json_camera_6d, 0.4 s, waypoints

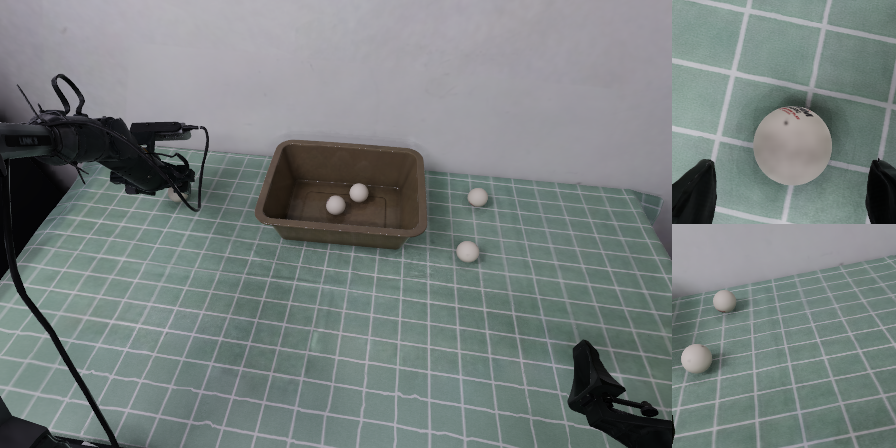R 326 159 374, 23 -53 81, 95 30 -8, 100. L -336 -74 701, -2 21 98, 100 -4 3, 64. Camera 558, 0 -62 -78
{"right": {"position": [0.326, 0.159, 0.374], "rotation": [0.200, -0.792, -0.577, 0.952, 0.297, -0.079], "gripper": 0.100}, "left": {"position": [-0.336, -0.074, 0.701], "rotation": [-0.042, -0.977, 0.207, 0.999, -0.036, 0.029], "gripper": 0.064}}

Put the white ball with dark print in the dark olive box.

{"right": {"position": [0.326, 0.159, 0.374], "rotation": [0.199, -0.792, -0.577, 0.952, 0.297, -0.079], "gripper": 0.100}, "left": {"position": [-0.338, -0.069, 0.733], "rotation": [-0.044, -0.978, 0.203, 0.999, -0.039, 0.030], "gripper": 0.059}}
